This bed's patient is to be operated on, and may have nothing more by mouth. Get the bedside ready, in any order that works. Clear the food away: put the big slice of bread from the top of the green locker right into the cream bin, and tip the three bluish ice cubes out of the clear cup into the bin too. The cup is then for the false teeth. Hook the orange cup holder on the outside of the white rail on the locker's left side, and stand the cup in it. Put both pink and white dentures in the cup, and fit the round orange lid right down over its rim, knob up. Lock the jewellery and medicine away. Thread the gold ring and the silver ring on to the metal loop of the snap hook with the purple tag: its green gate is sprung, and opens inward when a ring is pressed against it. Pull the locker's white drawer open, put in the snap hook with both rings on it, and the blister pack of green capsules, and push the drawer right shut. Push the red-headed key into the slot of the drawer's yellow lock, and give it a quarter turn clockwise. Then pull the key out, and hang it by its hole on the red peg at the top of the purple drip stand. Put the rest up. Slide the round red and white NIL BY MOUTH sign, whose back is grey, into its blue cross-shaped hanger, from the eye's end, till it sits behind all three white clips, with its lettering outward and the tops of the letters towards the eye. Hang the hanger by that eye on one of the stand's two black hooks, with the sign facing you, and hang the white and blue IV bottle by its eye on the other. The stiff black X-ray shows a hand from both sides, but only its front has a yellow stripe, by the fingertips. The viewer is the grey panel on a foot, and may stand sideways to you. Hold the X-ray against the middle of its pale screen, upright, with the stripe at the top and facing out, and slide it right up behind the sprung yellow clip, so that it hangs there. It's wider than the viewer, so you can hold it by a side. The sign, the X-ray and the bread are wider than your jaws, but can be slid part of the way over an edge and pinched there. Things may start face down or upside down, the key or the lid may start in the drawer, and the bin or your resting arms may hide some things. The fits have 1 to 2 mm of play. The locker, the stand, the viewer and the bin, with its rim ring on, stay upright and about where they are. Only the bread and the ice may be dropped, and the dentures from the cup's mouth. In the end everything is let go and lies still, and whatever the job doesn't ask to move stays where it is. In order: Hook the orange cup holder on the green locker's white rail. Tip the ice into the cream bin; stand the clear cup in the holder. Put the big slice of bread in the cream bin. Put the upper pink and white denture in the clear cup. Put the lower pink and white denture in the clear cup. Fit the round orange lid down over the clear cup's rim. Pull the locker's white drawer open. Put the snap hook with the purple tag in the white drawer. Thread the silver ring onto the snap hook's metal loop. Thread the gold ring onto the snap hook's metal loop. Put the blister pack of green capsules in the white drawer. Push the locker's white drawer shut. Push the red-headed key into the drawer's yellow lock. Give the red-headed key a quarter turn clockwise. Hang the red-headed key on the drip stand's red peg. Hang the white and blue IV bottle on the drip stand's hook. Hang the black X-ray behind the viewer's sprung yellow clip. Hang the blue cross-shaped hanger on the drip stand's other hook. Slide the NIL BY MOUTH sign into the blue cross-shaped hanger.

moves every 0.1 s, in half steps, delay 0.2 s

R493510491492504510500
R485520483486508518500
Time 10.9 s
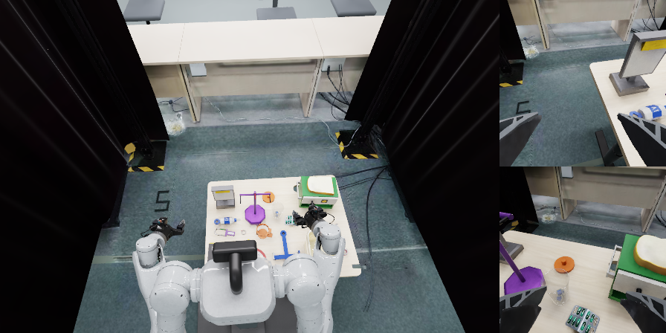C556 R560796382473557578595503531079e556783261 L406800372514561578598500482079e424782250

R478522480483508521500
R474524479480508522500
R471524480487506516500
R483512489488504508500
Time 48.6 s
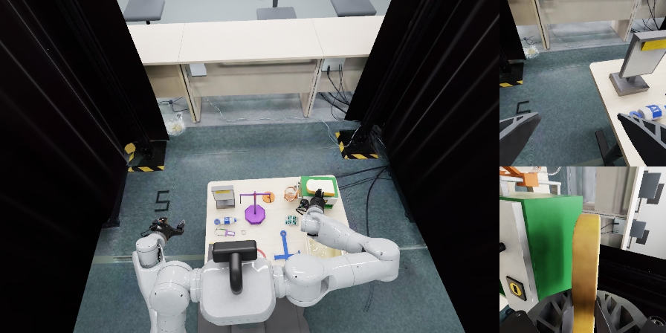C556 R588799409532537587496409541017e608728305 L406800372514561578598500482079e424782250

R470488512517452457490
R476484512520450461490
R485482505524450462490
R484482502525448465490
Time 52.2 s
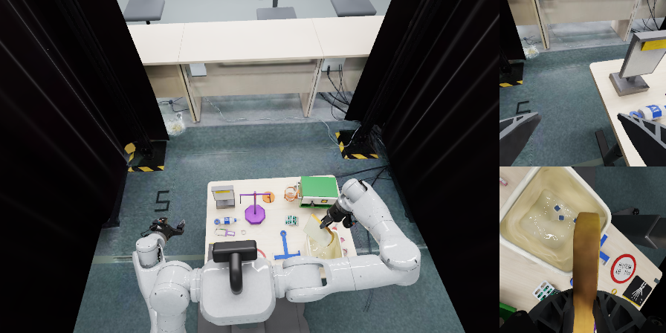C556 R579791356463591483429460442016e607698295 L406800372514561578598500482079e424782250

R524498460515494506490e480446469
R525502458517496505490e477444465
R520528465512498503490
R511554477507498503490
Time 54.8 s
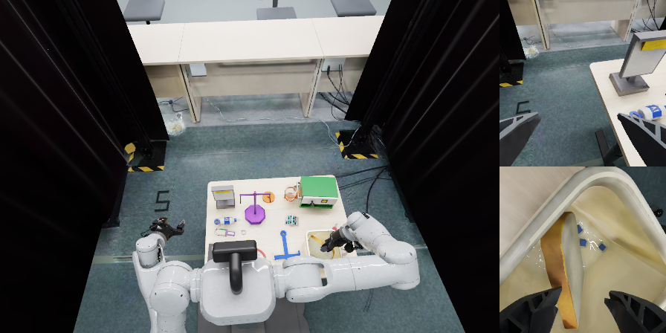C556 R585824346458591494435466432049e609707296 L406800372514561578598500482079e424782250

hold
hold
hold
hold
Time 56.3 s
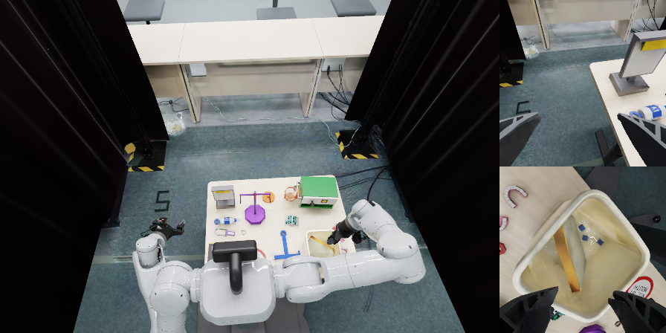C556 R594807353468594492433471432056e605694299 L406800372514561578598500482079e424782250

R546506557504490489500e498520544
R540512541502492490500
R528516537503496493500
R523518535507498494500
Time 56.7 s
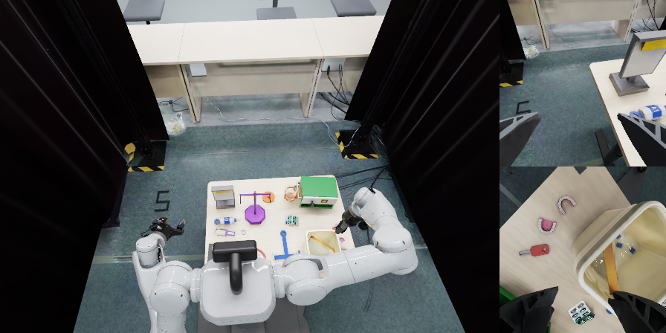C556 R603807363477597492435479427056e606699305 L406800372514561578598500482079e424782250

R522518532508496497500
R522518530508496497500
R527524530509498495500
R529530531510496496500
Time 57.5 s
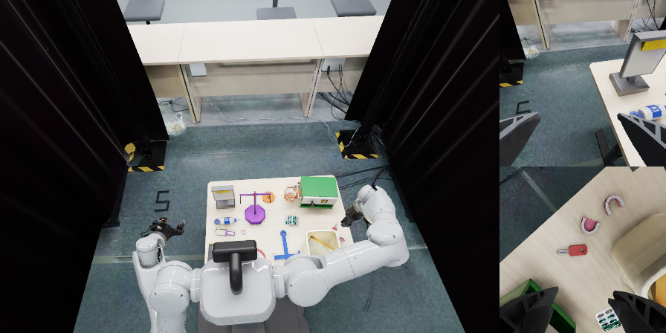C556 R615816373480598501440489421056e606708310 L406800372514561578598500482079e424782250

R535548456510502519500
R530560469511512515500
R518582471513526510500
R514604469513540505500
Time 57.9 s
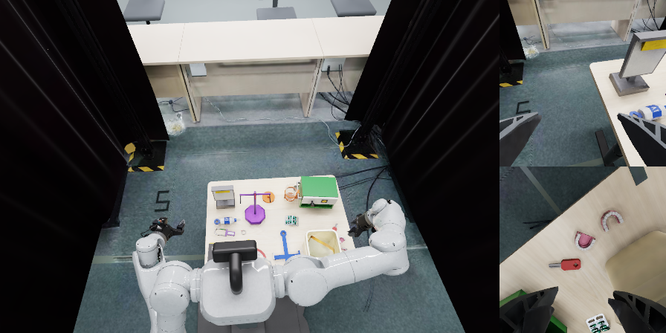C556 R621824366467594510442488419056e608715307 L406800372514561578598500482079e424782250

R503594460517540507500
R504582452520534504500
R497550460517526505500
R495532459510518502500
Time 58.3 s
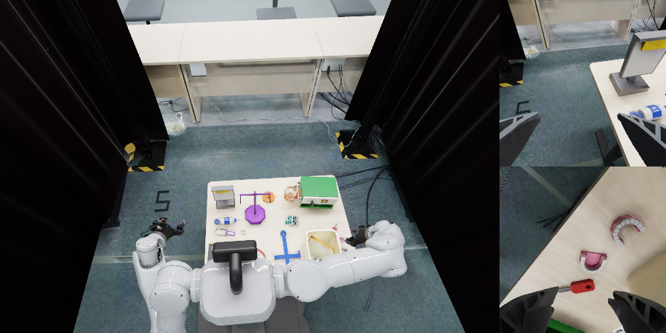C556 R624841363470588536421498438056e609721305 L406800372514561578598500482079e424782250

R495510485506510500500
R494504493
R499498504
R497498503
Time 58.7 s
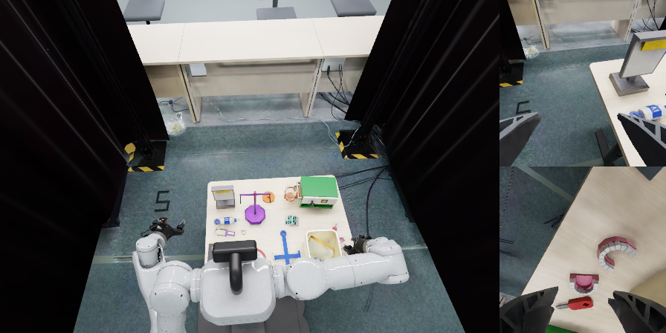C556 R623845357473587541417500445056e610723301 L406800372514561578598500482079e424782250

R497498503
hold
hold
hold
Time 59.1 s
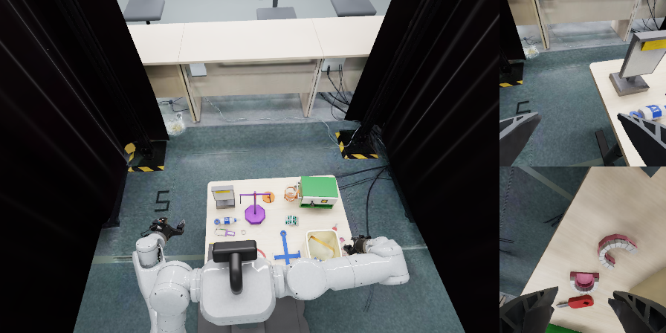C556 R623845358472587541417500445056e609723302 L406800372514561578598500482079e424782250

R491518512500502500500
R486534520500504500500
R482546512
R484548509
R489536506
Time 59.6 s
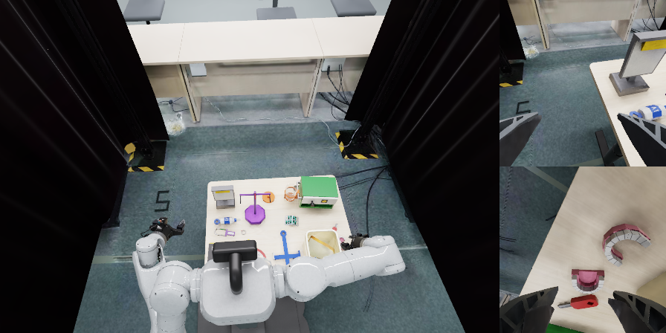C556 R621849362473586543415500447056e607725309 L406800372514561578598500482079e424782250

R491524501
R498510499
R497504501
hold
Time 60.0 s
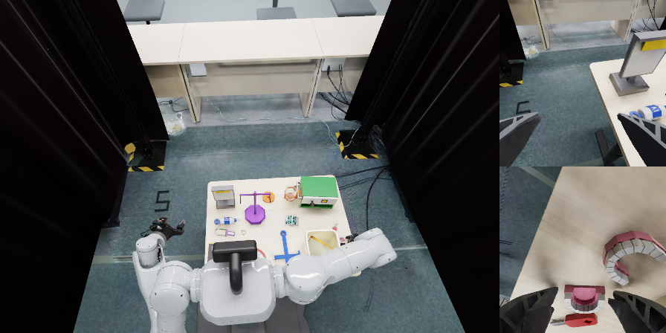C556 R620854363473587542416500446056e605729315 L406800372514561578598500482079e424782250

R497500503
R499500504
hold
R497500503
R497500503
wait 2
R497500503
R497500503
hold
R497500501502500501460
R497500501502500501460
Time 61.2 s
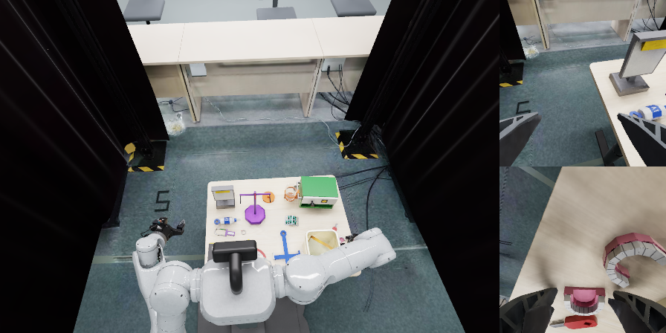C556 R620854363473587542416500446056e605729315 L406800372514561578598500482079e424782250

R500500500500500500460
R500500500500500500464
R500502500500500500464
R500502500500500500464
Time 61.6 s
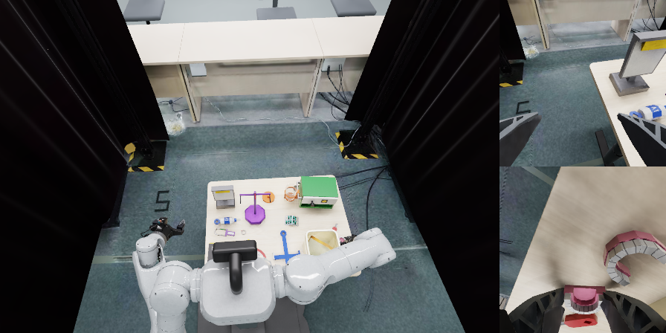C556 R620854363473587542416500446037e605730315 L406800372514561578598500482079e424782250

hold
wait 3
R498476499
R498450499
R505442526497498501490
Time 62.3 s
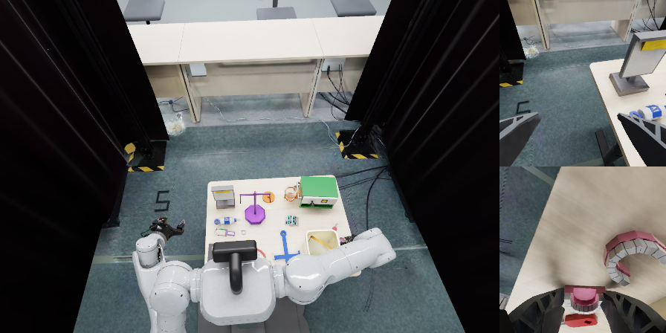C556 R619853362473587541417500445037e605728314 L406800372514561578598500482079e424782250

R505446547495494502490
R498436575497484501490
R491424589497480501490
R471426596500478500490
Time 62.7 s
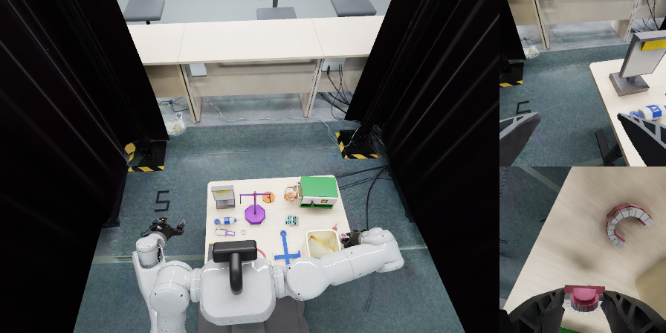C556 R619842368469589535420496440037e607722312 L406800372514561578598500482079e424782250

R455436592504478500490
R425436576506472502490e494480515
R403432565507468505490e495478507
R389424568510470513490
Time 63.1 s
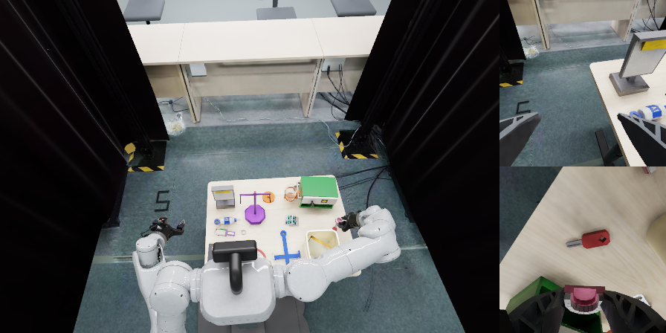C556 R612831383464589529430495429037e605718317 L406800372514561578598500482079e424782250

R392426561509468510490
R406436559507476505490
R415444557506484502490
R415460574501492492490
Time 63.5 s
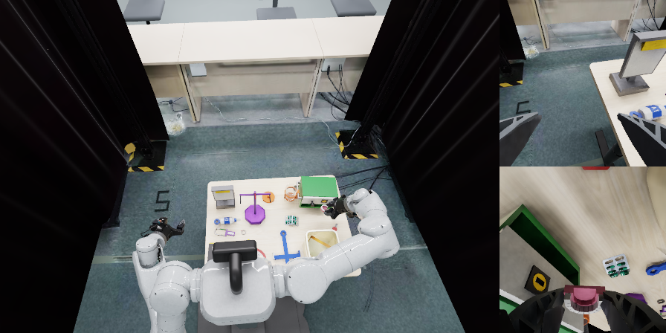C556 R591817395454585525447496415037e602712321 L406800372514561578598500482079e424782250

R410472591498498482490
R403488588489494468490
R407504573481492456490
R412508560483492457490e401492588
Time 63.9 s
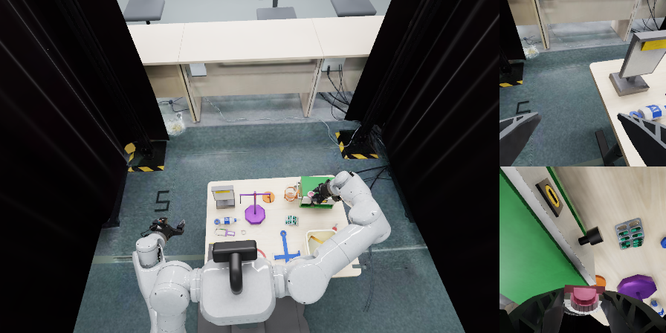C556 R575810411461589522450499413037e594707332 L406800372514561578598500482079e424782250

R420516544486494460490e400508574
R440528526490496472490
R457532517493494480490
R485540505496498490490
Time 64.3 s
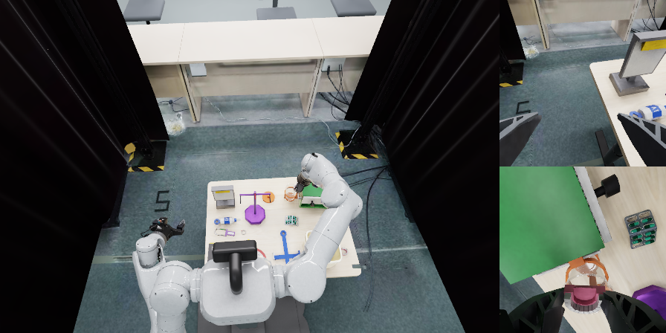C556 R557812422490599509454504411037e574706349 L406800372514561578598500482079e424782250

R494544500
R503530497
R498512499
hold
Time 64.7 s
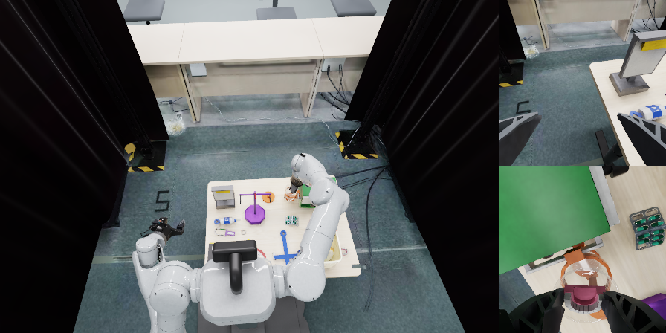C556 R555819423495600507455504411037e568709353 L406800372514561578598500482079e424782250

hold
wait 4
R500500500500500500518
R500500500500500500518
R500500500500500500515
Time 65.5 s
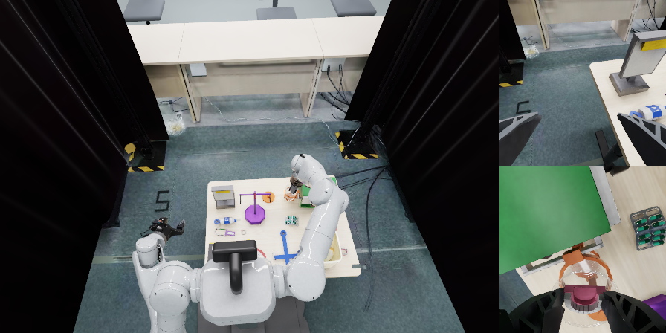C556 R555819423495600507455504411038e568710353 L406800372514561578598500482079e424782250

hold
hold
hold
hold
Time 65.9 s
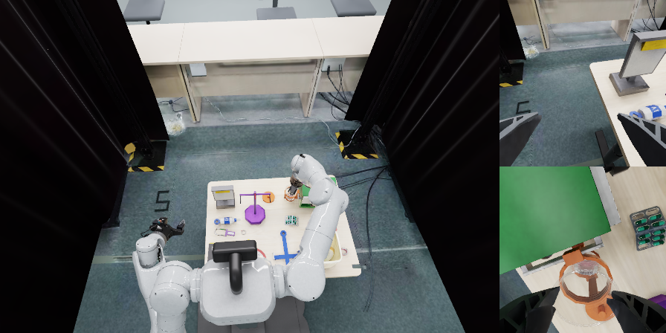C556 R555819423495600507455504411053e568710353 L406800372514561578598500482079e424782250

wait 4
R501480498500502500500
R503458499
R523458496501518503500
R542472493503532503500
R561486481502546507500
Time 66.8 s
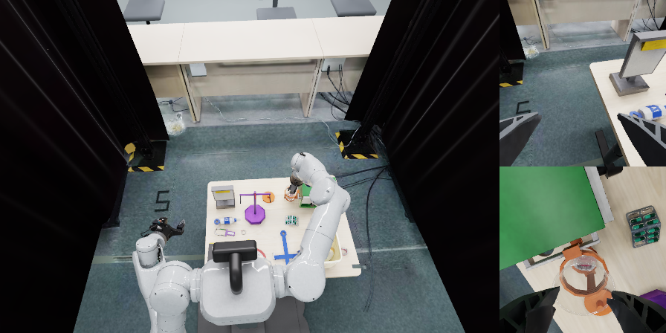C556 R555815423494600507453504412053e569707352 L406800372514561578598500482079e424782250

R571486479502558512500
R582488477502564512500
R581488476502564512500
R579488475502562512500
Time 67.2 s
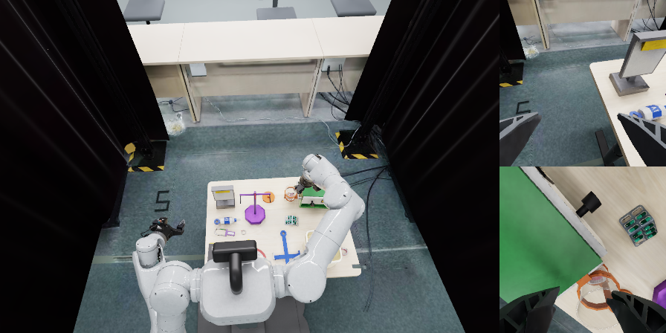C556 R570812419492599512420501440053e582706344 L406800372514561578598500482079e424782250

R579488475502562512500
R579490473502564512500
R578492473502564512500
R573500462499562513500
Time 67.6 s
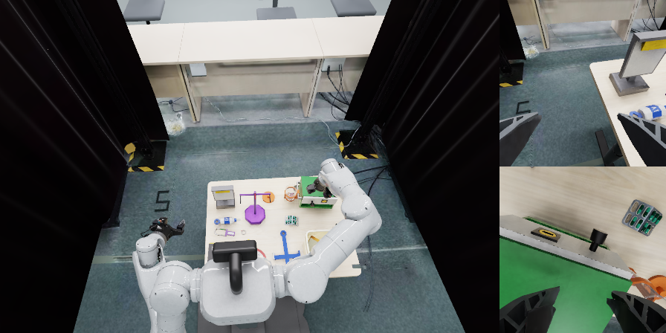C556 R587810414491598517402494483053e593708333 L406800372514561578598500482079e424782250

R569506452495562513500
R564518437490562513500e529506453
R559528427489560513500
R554542412484558513500
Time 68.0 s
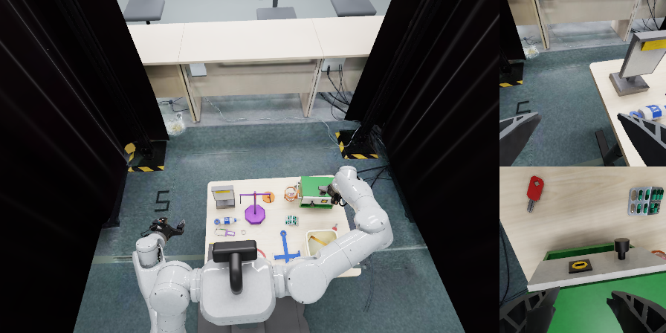C556 R601812405490598518406485530053e601710323 L406800372514561578598500482079e424782250

R545552402481558516500
R541558391478558517500
R538562388476556516500
R539566386476554516500
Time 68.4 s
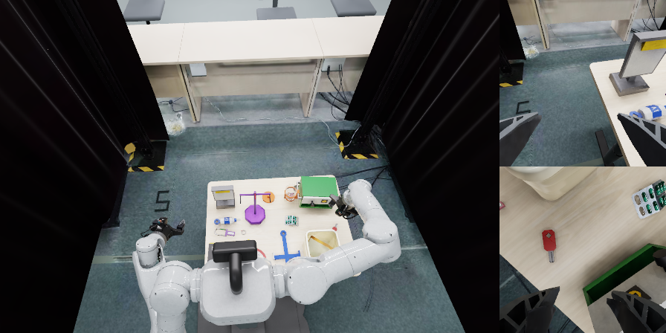C556 R610821386486598510430483569053e606714314 L406800372514561578598500482079e424782250

R539566384476554516500e513534462
R540566382476554516500e510532470
R538564388476554516500
R536554403478544513500
